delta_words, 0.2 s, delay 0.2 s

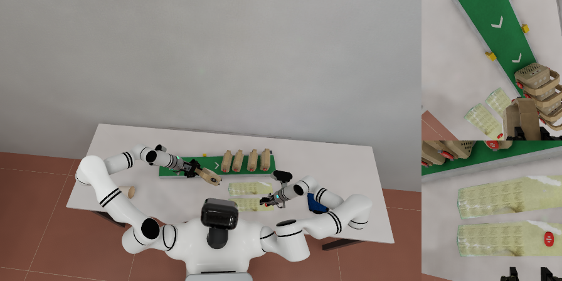R 256 1272 339, -29 96 3, 95 29 -6, 35. L -82 1092 447, 53 84 12, 49 -42 77, 22. Camera 1398, -2 87 49, 100 2 0

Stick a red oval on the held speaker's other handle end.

R right 16 down 32 near 2 tipnear 1 ccw 1 tipright 10 open 1 L right 5 down 2 away 6 tipnear 5 ccw 5 tipleft 9 close 21
